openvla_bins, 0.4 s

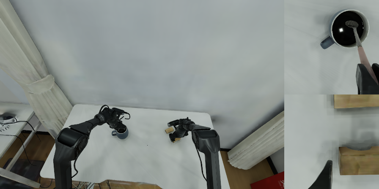R 253 317 1058, -4 64 77, 92 -27 27, 84. L -162 219 953, 7 54 84, 93 27 -25, 12. Camera 1036, 0 -67 -74

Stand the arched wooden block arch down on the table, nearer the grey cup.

128 138 138 128 128 128 214 128 148 149 128 128 128 0
